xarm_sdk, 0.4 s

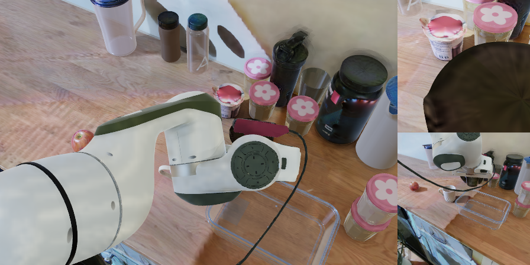R 519 -110 141, 56 19 -81, 33 -94 0, 73. Camera 41 -239 882, 52 28 -81, 48 -88 0
arm.set_servo_cartesian([518.8, -109.8, 140.6, 179.7, -35.9, 19.5])
arm.set_gripper_position(783)

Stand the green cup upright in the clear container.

arm.set_servo_cartesian([473.9, -144.3, 116.1, 180.0, -40.4, 31.9])
arm.set_gripper_position(740)
